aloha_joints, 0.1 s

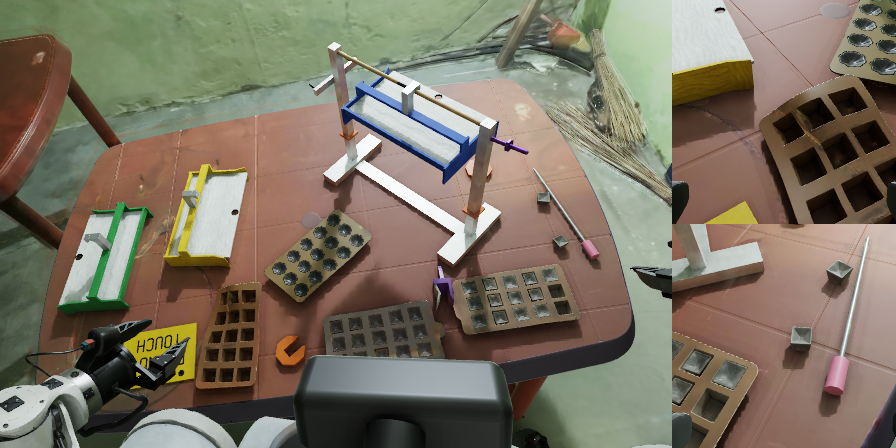R joints -140 -21 137 -105 48 33 47, 381 -376 165, 54 48 -69, 60 -79 -8, 82. L joints 131 -75 -151 -121 -9 30 -71, 248 415 125, 75 -29 -59, -36 -93 1, 82. Camera -4 -11 851, 54 17 -82, 9 -99 -14
[2.290, -1.307, -2.631, -2.115, -0.158, 0.518, -1.235, 1.00, -2.437, -0.371, 2.387, -1.833, 0.838, 0.575, 0.821, 1.00]

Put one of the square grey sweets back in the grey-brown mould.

[2.290, -1.307, -2.631, -2.115, -0.158, 0.518, -1.235, 1.00, -2.469, -0.133, 2.309, -1.755, 1.008, 0.596, 0.705, 1.00]
